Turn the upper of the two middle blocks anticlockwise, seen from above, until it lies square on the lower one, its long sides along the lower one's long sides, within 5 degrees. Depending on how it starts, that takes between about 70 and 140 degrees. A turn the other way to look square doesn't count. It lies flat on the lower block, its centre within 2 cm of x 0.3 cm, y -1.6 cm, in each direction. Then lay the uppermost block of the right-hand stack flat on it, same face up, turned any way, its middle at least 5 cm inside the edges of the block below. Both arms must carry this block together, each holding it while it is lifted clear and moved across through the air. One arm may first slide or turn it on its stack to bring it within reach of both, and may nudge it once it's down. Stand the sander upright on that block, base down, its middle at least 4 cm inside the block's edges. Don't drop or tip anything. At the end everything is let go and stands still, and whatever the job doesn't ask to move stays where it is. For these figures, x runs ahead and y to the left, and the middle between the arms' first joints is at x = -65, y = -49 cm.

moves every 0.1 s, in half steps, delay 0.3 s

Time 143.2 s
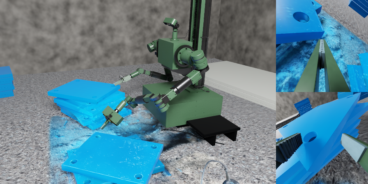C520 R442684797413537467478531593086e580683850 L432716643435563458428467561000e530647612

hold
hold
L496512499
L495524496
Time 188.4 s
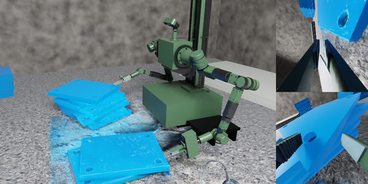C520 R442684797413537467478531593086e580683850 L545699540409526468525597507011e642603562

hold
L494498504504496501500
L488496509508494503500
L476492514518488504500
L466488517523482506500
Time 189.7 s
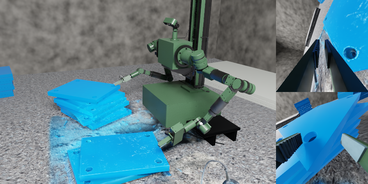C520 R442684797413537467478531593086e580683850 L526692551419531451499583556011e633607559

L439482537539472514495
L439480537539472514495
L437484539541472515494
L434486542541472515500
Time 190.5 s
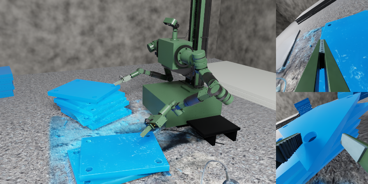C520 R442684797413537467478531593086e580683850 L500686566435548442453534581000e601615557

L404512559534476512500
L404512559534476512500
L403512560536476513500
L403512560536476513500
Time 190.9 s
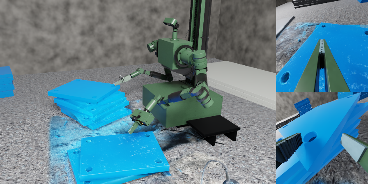C520 R442684797413537467478531593086e580683850 L481688577441558443435508576000e578618561

L405514561536476513500
L405514561536474511500
L404514559536474511500
L403512560536476513500
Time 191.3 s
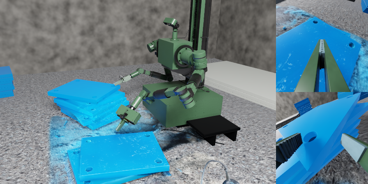C520 R442684797413537467478531593086e580683850 L464690587445565447423486563000e560620568

L405514561536476513500
L407514562536476513500
L405514561536476513500
L405514561536474513500
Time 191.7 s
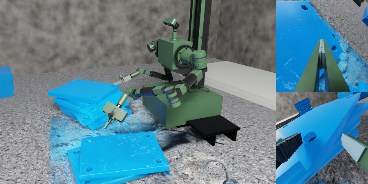C520 R442684797413537467478531593086e580683850 L440693599448573456415462537000e543624581

L408514560536474511500
L410516559536476511500
L421530552532478512500
L434544546530480511500
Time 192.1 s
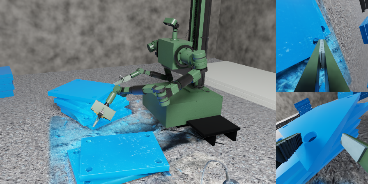C520 R442684797413537467478531593086e580683850 L423695610448578465415449512000e532627593

L457550531517488506500
L476554519
L490542509
L501532504
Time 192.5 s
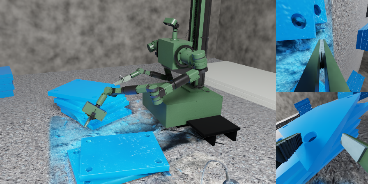C520 R442684797413537467478531593086e580683850 L406703619446580475420442485000e524632608

L501516503
L500506500
hold
hold
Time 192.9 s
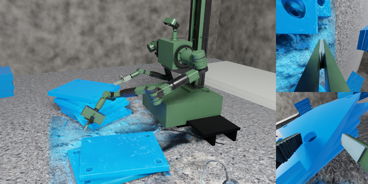C520 R442684797413537467478531593086e580683850 L405709621446581475420442485000e523635614

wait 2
L500512500
L500524500
L502530501
L502528501
L502520501
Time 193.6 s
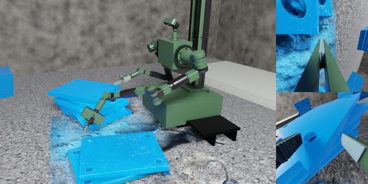C520 R442684797413537467478531593086e580683850 L405711621446581476420442484000e523636614

L502520501
L503526499
L502530501
L502530501
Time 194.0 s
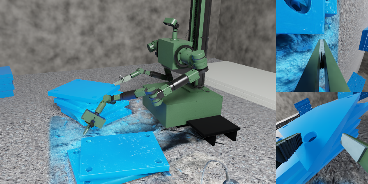C520 R442684797413537467478531593086e580683850 L405717621446581476420442484000e523639617

L502520501
L502520501
L500526500
L502530501
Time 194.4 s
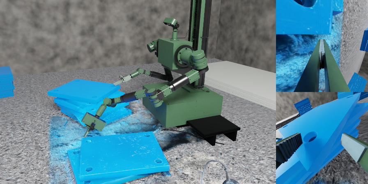C520 R442684797413537467478531593086e580683850 L406722621446581476420442484000e523641619

L502528501
L502520501
L502508494
L503502486
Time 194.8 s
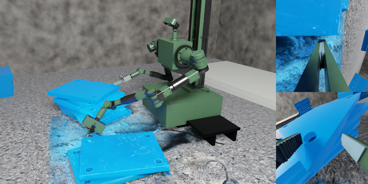C520 R442684797413537467478531593086e580683850 L406728620446580475420442485000e523643622

L503498486
L502494488
L503492486
L502490484
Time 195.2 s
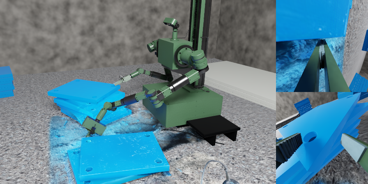C520 R442684797413537467478531593086e580683850 L406729619446580475420442486000e524644623

L499490478499498497500
L494488476499496497500
L490488475500494500500
L489486471
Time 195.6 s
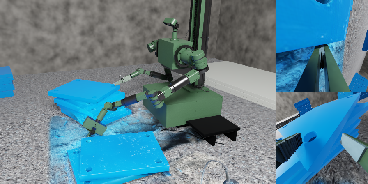C520 R442684797413537467478531593086e580683850 L407728618447581477419443485000e524643621

L492484469497496501500
L491484471497494501500
L495490479
L497492480498496499500
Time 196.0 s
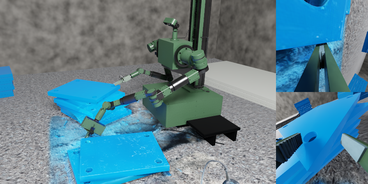C520 R442684797413537467478531593086e580683850 L405727616447582477420443483000e523642622

L496490477
L496490477498496499500
L496490477
L497490480
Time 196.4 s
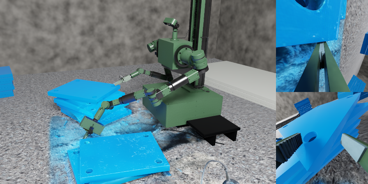C520 R442684797413537467478531593086e580683850 L403725613447581476420443481000e522641624

L497492480498496499500
L497492480
L499494485
L499496491
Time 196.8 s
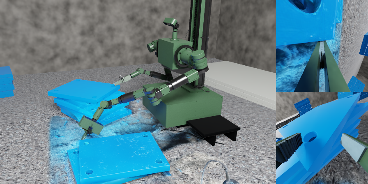C520 R442684797413537467478531593086e580683850 L403723611448582475421443479000e521640625

L499496496
L498496499
L498494499
L497494501
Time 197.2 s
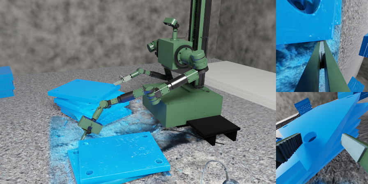C520 R442684797413537467478531593086e580683850 L402723610448582474421443478000e520640627

L497496503
L498496506
L498496506
L497498508
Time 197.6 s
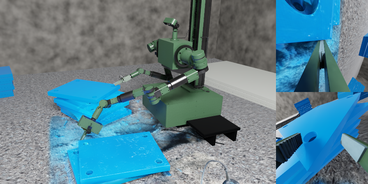C520 R442684797413537467478531593086e580683850 L402722610448581473421443479000e520639628

L497498508
L498498506
hold
hold
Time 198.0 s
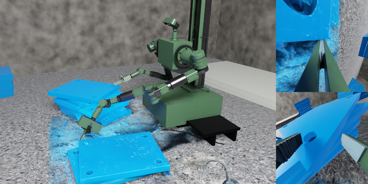C520 R442684797413537467478531593086e580683850 L401721610449581472421443478000e519639628

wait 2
L503510503
L504522506
L504526508500502500500
L505528510
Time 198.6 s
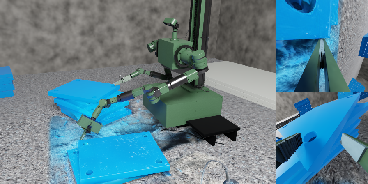C520 R442684797413537467478531593086e580683850 L401721610449581472421443479000e519639630

L504520508
L503508499
L504502489e506502477
L505498487e507500469
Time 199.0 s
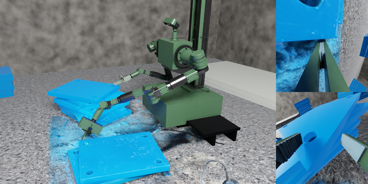C520 R442684797413537467478531593086e580683850 L402726611449581472421442480000e519641633

L504494484
L504492484
L504490484
L501490481
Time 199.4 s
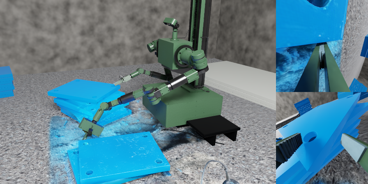C520 R442684797413537467478531593086e580683850 L403727610448581473420443480000e520641630

L497490480
L497492486
L495492483497496501500
L495490479
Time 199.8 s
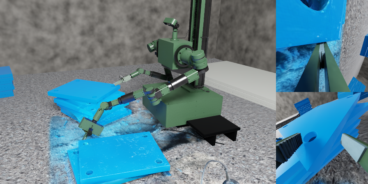C520 R442684797413537467478531593086e580683850 L403726610448582475420443479000e520641628

L497490480
L497492480
L497492480498496499500e491496524
L498492482
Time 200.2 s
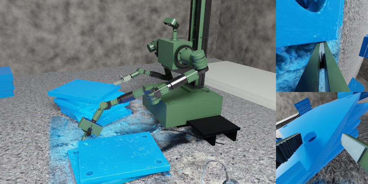C520 R442684797413537467478531593086e580683850 L402724608448581474421443478000e519640630

L498492487
L499494491
L497494497
L498496499
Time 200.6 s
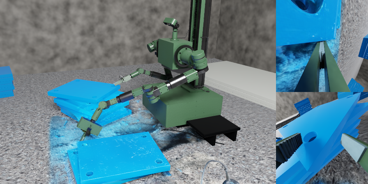C520 R442684797413537467478531593086e580683850 L401723606448581473421443477000e518639633

L497496501
L497494501
L497494503
L496496505
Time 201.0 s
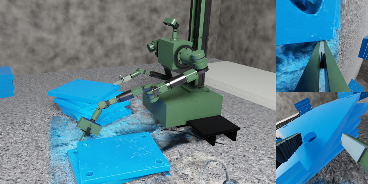C520 R442684797413537467478531593086e580683850 L401723606449581472421443477000e518639635

L497498508
L497498508
L497498509
L497498508
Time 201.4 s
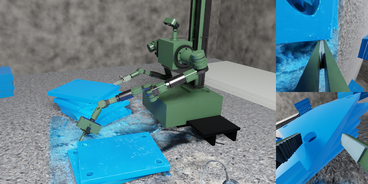C520 R442684797413537467478531593086e580683850 L401722606449581471421443477000e517639637

L499498504
hold
hold
hold
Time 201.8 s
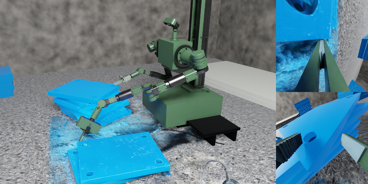C520 R442684797413537467478531593086e580683850 L400721606449581470421442477000e517638638

hold
L498490506
L497480509
L514468514498504499500
L533460510498508499500
L556448510497522497500
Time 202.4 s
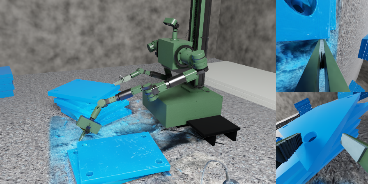C520 R442684797413537467478531593086e580683850 L400719609449581471421443477000e518637632

L570442517498534495500
L584446514498536493500
L593452515498536493500
L597462514498536495500
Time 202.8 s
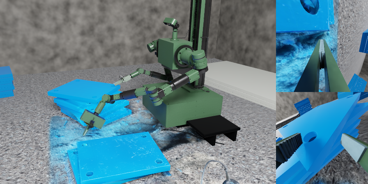C520 R442684797413537467478531593086e580683850 L410710614447582478417445491000e527634606

L600472513496536494500
L603484514496536492500
L603492514498536493500
L606498513498536493500
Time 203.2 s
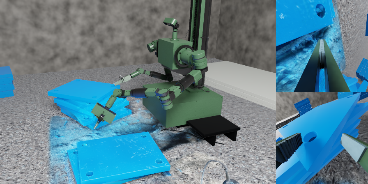C520 R442684797413537467478531593086e580683850 L430702618447584491416449516000e542630585

L608502514498536493500
L608504514498536493500
L608504514498536493500
L608502514498536493500
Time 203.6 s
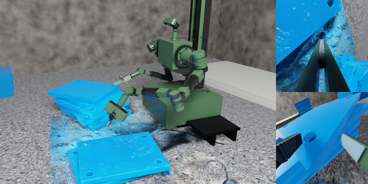C520 R442684797413537467478531593086e580683850 L449699621450586502420453537000e555627574

L609502517498536493500
L609502517498536493500
L608502514498536493500
L608502514498536493500
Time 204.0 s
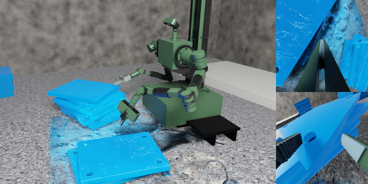C520 R442684797413537467478531593086e580683850 L475700626458589515433458561000e571624564

L607502516498536493500
L607502516498534493500
L607502516498534493500
L597514514498536493500
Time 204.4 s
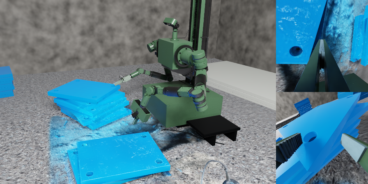C520 R442684797413537467478531593086e580683850 L498701630468592525451462579000e584620560

L585526512498536493500
L559534509498520495500
L537538505
L518536502
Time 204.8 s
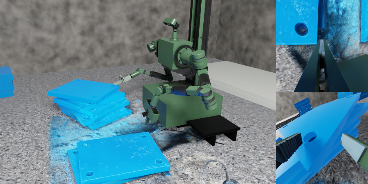C520 R442684797413537467478531593086e580683850 L518703633479593530473465590000e593619558

L508530501
L501516503
L502504501
hold
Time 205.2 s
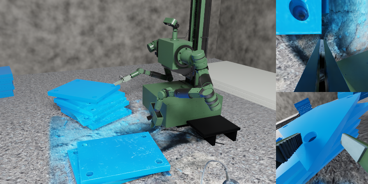C520 R442684797413537467478531593086e580683850 L523710634482594530474466590000e596620558

hold
L500512500
L501524498
L501530498
L501528498
